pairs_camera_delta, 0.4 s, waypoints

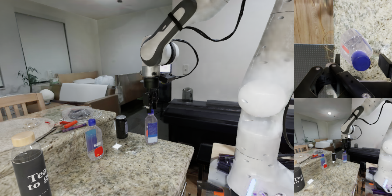R 26 60 767, 4 97 23, -43 22 -87, 66. Camera 420, -2 -97 -24

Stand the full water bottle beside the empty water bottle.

position x=-5 y=+9 z=+2 rotation rx=+0.7 ry=-0.3 rz=+1.0 grip=+1
